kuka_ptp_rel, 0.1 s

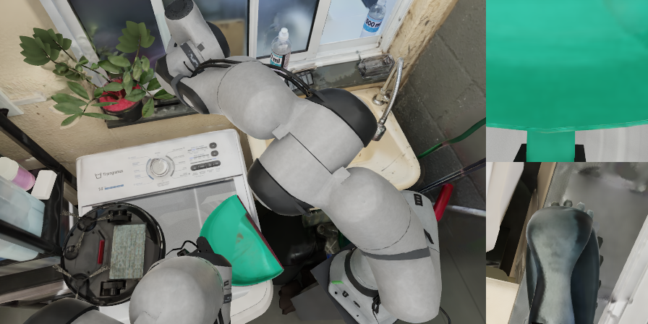R joints 46 39 -46 -91 16 125 -88, 711 -266 202, 14 -23 -96, 99 -2 14, 11. L joints -71 22 11 -147 -117 178 145, 262 57 -17, 13 -17 -98, -99 -1 -13, 29. Camera 64 15 987, 39 -24 -89, -52 -85 0

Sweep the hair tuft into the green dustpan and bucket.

R: PTP_REL {A1 -0.26, A2 0.62, A3 0.18, A4 0.35, A5 0.17, A6 0.21, A7 -0.01}
R: GRIP(0.5)
L: PTP_REL {A1 -0.11, A2 -0.01, A3 0.10, A4 -0.01, A5 -0.06, A6 -0.03, A7 0.06}
L: GRIP(0.4)
